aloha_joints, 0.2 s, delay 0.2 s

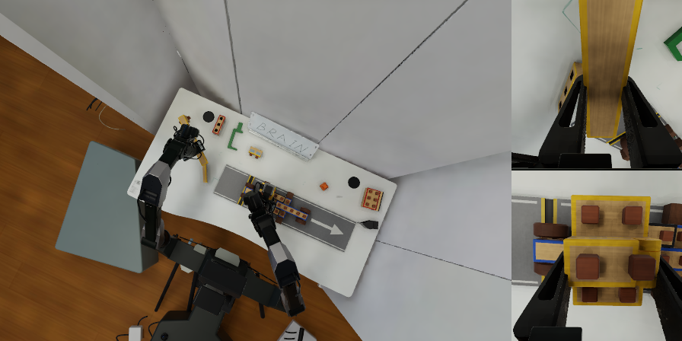R joints 47 124 -99 37 -24 38, 370 -35 150, 50 3 -87, 6 -100 0, 63. L joints 3 125 -99 48 -8 -50, 430 328 112, 17 -13 -98, 77 -60 21, 31. Camera 330 -4 1430, 10 4 -99, 41 -91 0
[0.055, 2.190, -1.731, 0.834, -0.140, -0.876, 0.32, 0.828, 2.161, -1.730, 0.642, -0.421, 0.658, 0.65]

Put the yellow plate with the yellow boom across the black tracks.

[-0.032, 2.068, -1.588, 0.746, -0.168, -1.143, 0.00, 0.863, 2.168, -1.566, 0.507, -0.458, 0.744, 0.23]
